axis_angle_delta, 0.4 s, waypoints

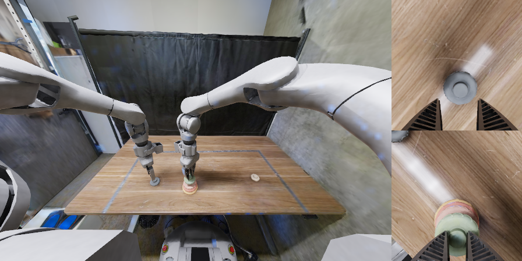R 298 63 109, 0 0 -100, 75 -66 0, 24. L 323 298 75, 0 0 -100, -75 -66 0, 49. Base. Camera -117 29 643, 87 0 -49, 1 -100 1

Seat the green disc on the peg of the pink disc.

right position: 0.0 -0.1 -0.4; rotation: -0.53 0.78 -0.34 0.2; gripper: 1.7
left position: 0.3 0.0 -0.7; rotation: 0.45 -0.10 0.89 0.3; gripper: 5.0
base: 0.0 0.0 0.0
